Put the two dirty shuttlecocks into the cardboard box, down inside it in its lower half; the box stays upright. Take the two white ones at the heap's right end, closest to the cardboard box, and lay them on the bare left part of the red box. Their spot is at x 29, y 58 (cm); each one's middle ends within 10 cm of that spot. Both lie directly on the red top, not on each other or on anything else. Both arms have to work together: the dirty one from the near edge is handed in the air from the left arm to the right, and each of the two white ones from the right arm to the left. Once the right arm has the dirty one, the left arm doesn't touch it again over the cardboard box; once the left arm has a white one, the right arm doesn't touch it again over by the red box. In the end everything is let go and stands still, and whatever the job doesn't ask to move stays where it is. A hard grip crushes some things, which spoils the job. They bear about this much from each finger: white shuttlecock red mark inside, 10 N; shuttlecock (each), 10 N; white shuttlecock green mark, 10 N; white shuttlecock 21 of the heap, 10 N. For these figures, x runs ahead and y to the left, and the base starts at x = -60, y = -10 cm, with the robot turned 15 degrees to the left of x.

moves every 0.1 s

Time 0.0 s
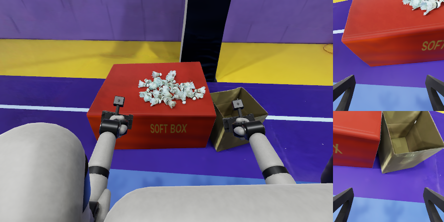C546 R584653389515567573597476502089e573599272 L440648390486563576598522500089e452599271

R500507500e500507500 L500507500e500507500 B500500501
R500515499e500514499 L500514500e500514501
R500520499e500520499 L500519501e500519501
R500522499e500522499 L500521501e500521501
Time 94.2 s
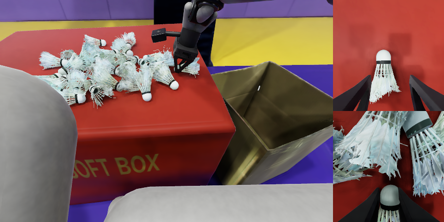C546 R510578376474597501502499600023e561501300 L352563340492591541597497525056e411518261

R505470498500501504500 L532461500501500502516
R503467497499502507500 L532458498
R498470493497503513500 L536466498503502498500
R493472491497504517500 L540473499506504494500
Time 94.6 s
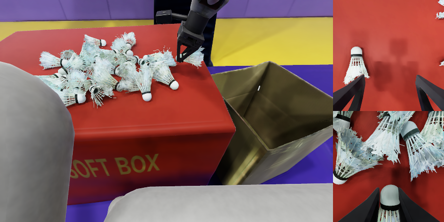C546 R510566374462592499506504600023e566498297 L369549341496590544597493522064e413509254

R491475490496505520500 L539483498508505491500
R490476491496506522500 L540486501512508489500
R489477491496506523500 L540490500513509487500
R491479490495506522500 L541491500514509486500
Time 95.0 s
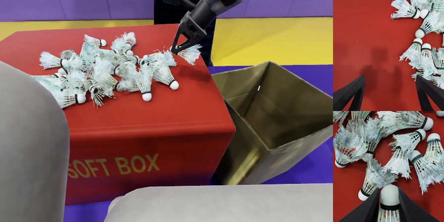C546 R505557369435576497512514598023e576498294 L387545341519581556596472508064e416500243

R490477490496506522500 L543492501514510486500
R490476490496506522500 L544493501514510485500
R490476490496506523500 L544493502514510485500
R491476491496506523500 L544494501514510485500
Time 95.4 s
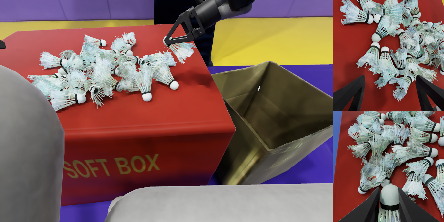C546 R499547364414551498514526596023e586500291 L407544341545562565586451487064e420497235

R491477491496506522500 L545494501515510484500
R491477491496506522500 L544494501514510484500
R490476490496506523500 L544494501514510485500
R491476490496506523500 L545494502515510485500
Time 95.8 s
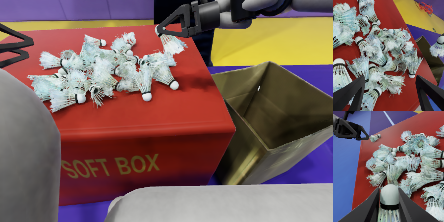C546 R494538359402521503511538592023e593504288 L426542341566535566569437464064e421497231

R491476491496506522500 L546495501514510484500
R491477491495506522500 L545495501514510484500
R491476490495506522500 L546495501514511484500
R491477490496506522500 L548497501514511484500
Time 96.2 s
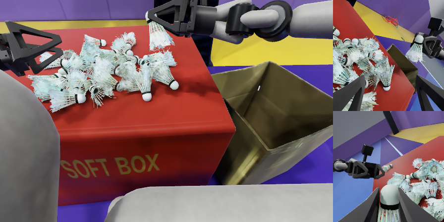C546 R490528355401490511505548588023e598509287 L445540341580505559547433442064e420499232

R493480492497506520500 L548497501514511484500
R494484493496505517500 L547499500513511483500
R496490495497504511500 L547500500512511483500
R498494497499502507500e505515504 L548500500512511484500
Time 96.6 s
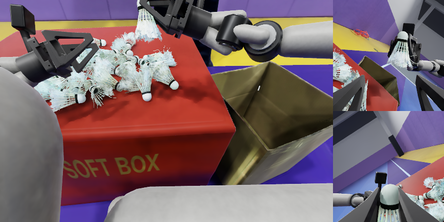C546 R487522352406471517499553585023e600514288 L464538341586475544521438424064e417505240

R500497499500501504500e505514503 L542500500511510485500
L537501500510508487500
L525502501507505491500
L518502500504504494500
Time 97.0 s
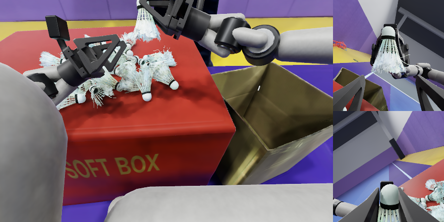C546 R487522352407469518498554584023e601517289 L477537341585457531503446416064e414512249

L508501501503502497500
L502501501
hold
hold
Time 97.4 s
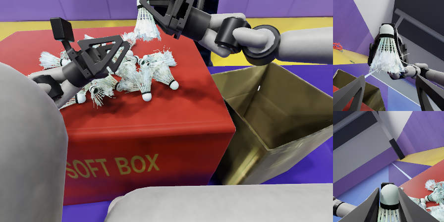C546 R487521352407469518499553585023e601517289 L478537341585455529501447415064e413514251

hold
hold
hold
hold
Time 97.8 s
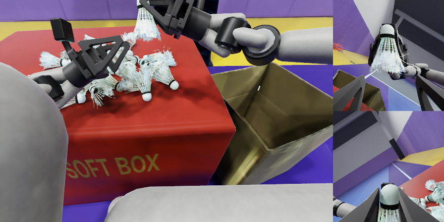C546 R487521352407469518499553585023e601517289 L478537341584455529501447415064e413514251

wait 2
L508498506502499499500
L515496511504498497500
L520494511503498497500
L519494509502499499500
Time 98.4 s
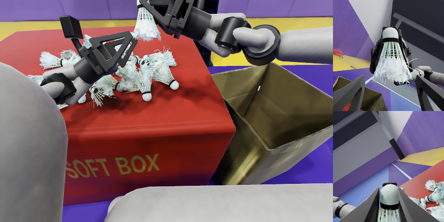C546 R487521352407469518499553585023e601516289 L483536344582451529502451413064e413517255

L513494506
L511494504
L510495503
L510493503
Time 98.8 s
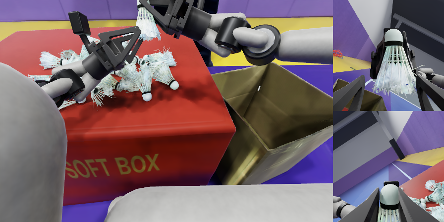C546 R487521352407469518499553585023e601516289 L487534346582451529502451413064e413519258

L508494503
L508495502
L508495502
L507495501
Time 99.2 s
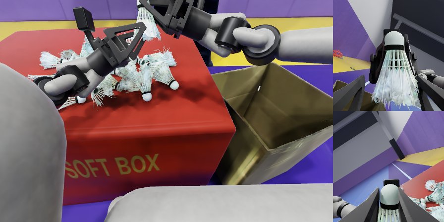C546 R487521352407469518499553585023e601516289 L490533347582451529501451413064e413519259

L506495501
L505496501
L503497501
L502498500
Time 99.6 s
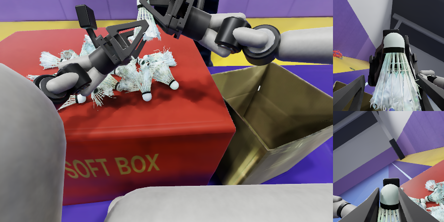C546 R487521352407469518499553585023e601516289 L491532348582451529501451413064e413519259

L501498500
hold
hold
hold
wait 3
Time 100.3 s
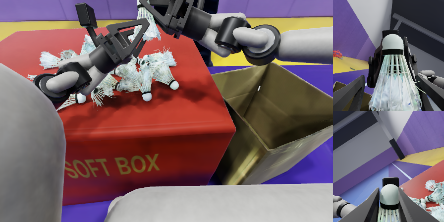C546 R487521352407469518499553585023e601516289 L491531348582451529502451413064e413519259

L500500499500500499470
L500500498500500499470
L500501498500500500484
L499502499
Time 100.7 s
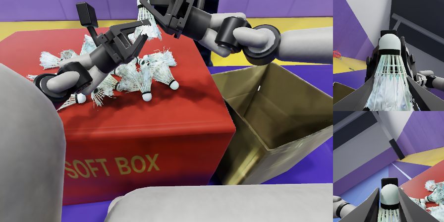C546 R487521352407468518499553585023e601516289 L492531347582450528501452412036e413519259

L498502500
L498502500
L499502500
L499502500
hold
R500501500500500500514
R501501500500500500514
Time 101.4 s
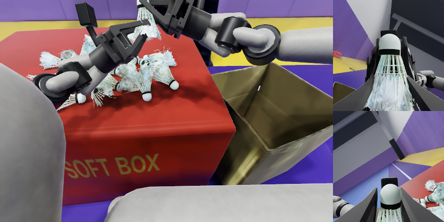C546 R487521352407468518499553585032e601516288 L491531347582450528501452412036e413519259

R508503498500500500508 L498501500499499501500
R515506497 L496501500498498502500
R527511495 L488503499495496506500
R535516493 L482506498491494509500
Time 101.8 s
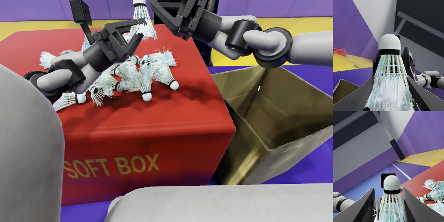C546 R494522350407468518498552586035e604516284 L488531347583456534508449415036e414515254

R539516494e519503474 L473507498488491514500
R537515494e517502475 L469506498486490516500
R527512495 L466505497486489517500
R518509497 L466505496486489516500
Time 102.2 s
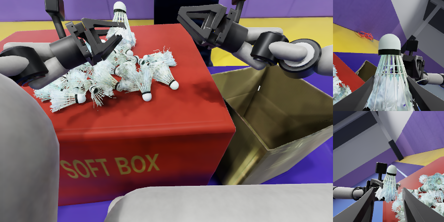C546 R507527349407468519500551586035e610516276 L476534346584484553533437429036e417505240

R507506496 L466505496486489516500
R502505497 L466503497486489517500
R500503498 L466504497486489517500
R499504498 L465504497486489517500
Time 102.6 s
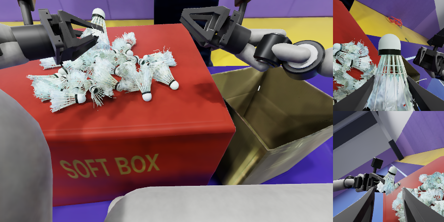C546 R508527349407468519500551586035e610515275 L463536344574516565558435450036e421499229

R500504498 L464505497486489517500
R500503498 L464504497486489516500
R500503498 L465506496485489516500
R500502499 L465506496485489516500
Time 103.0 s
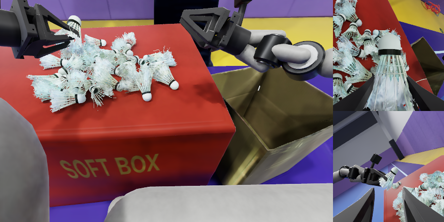C546 R508528348407468519499552585035e610515275 L448538343556546569579444474036e423497226

L466505496486489516500
L466506496486489516500
L468508496485490516500
L468508496485490516500
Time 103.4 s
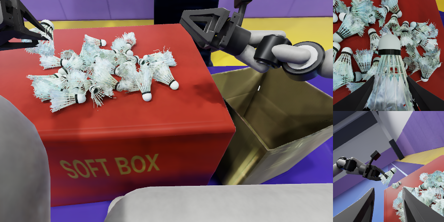C546 R508528348407468519499552585035e610516275 L432538341529570565593463498036e422496229

L468509496485490515500
L468509496484490515500
L468511496485491515500
L464517494487493514500
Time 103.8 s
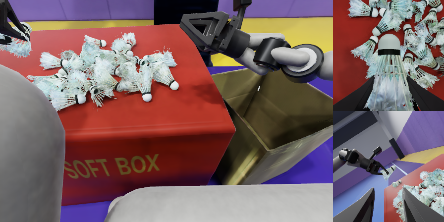C546 R508530347407469518499553585035e611515275 L419540340504584554598486515036e420494237

R500497501 L476517492487492508500
R500495502 L475514496490493505500e503462516
R499497501 L466513498490493506500e503467520
R499499500 L454520500493495505500e499480520
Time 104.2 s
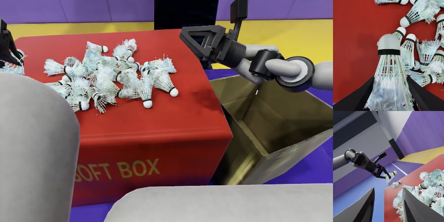C546 R510535347407469519499553585035e611519275 L408553339492590544597498524036e422492242

L448526499496497502500
R500503500 L448530500
R500505500 L450534501
R500505500 L453536501
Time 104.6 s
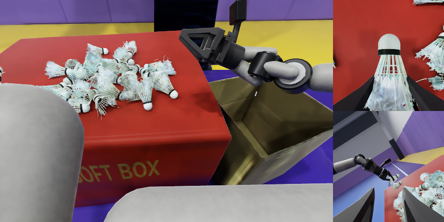C547 R507538347407468519499552585035e608521275 L383567339488590542597500526036e416499247

R500504500 L455535501
L465534501
L474533502
L487529503
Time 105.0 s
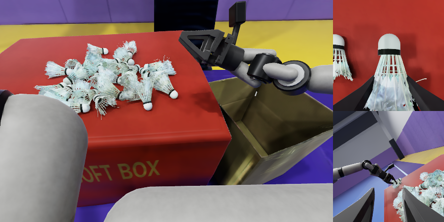C547 R507539346407468519499553585035e608522275 L369579339489590541597500526036e412506252

L494528501
L499522500
L500518499
L500514498
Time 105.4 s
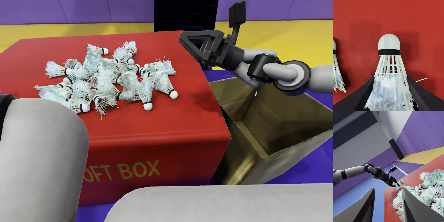C547 R507539346407468519499553585035e608522275 L369586340490590542597499525036e411510253

L500510498
L499507497
L499505498
L500504498
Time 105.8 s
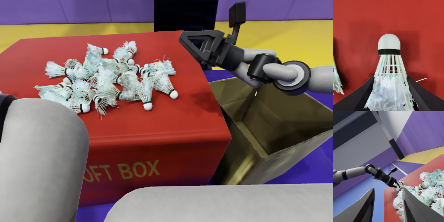C547 R507539346407468519499553585035e608522275 L368587340490590542597499525036e411510253

L500504498
L500504498
L500503498
L499502498
hold
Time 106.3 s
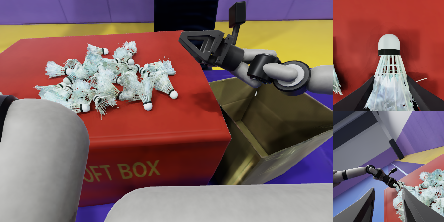C547 R507539346407468519499553585035e608522275 L368588340490590542597499526036e410511253

hold
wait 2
L500499500500500500525
L500498500500500500525
L501492497500500500514
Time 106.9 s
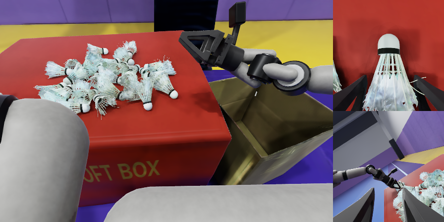C547 R507539346407468519499553585035e608522275 L368588339490591541597499526059e411510253

L502487495
L502475491
L505464491
L504457486
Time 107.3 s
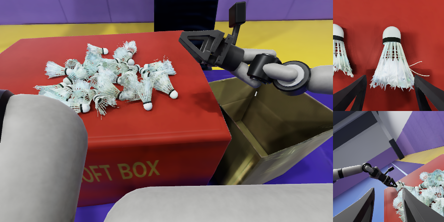C547 R507539346407468519499553585035e608522275 L368580335489591541597500526060e414504250

L506454484
L506459484
L505465487
L505477490
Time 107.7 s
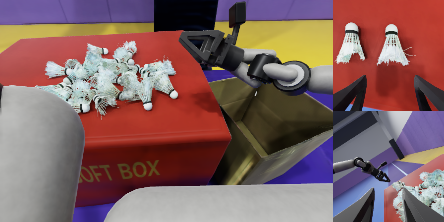C547 R507539346407468519499553585035e608522275 L369566330489590542597500526060e419496245

L505484493
L504492496
L504496498
L504498499
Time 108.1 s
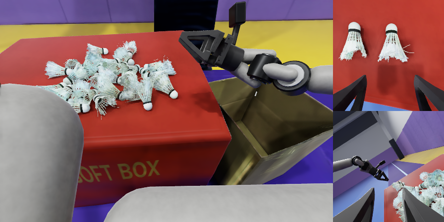C547 R507539346407468519499553585035e608522275 L370564329489590542597500526060e420494244

L503498499
L503498499
L503498499
L503498499
L502498500
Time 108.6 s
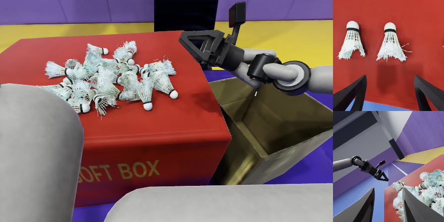C547 R507539346407468519499553585035e608522275 L371564328489590541597500526060e420494244

L501498500
hold
hold
hold
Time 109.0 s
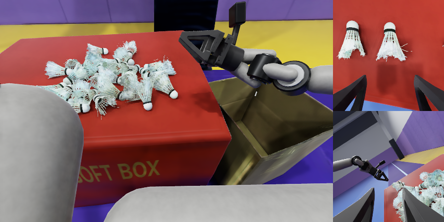C547 R507539346407468519499553585035e608522275 L371564328489591541597500526060e420494244

hold
hold
hold
hold
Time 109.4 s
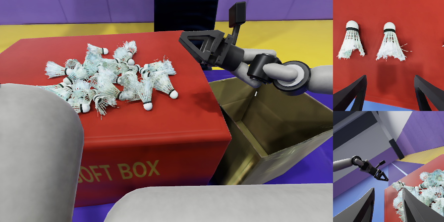C547 R507539346407468519499553585036e608522275 L371564328489591541597499526060e420494244

hold
hold
hold
hold
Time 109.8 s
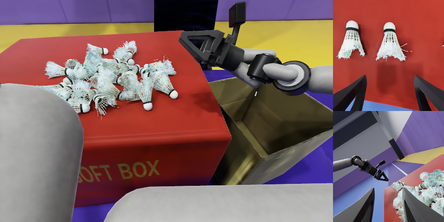C547 R507539346407468519499553585036e608522275 L371564328489591541597499526060e420494244

done
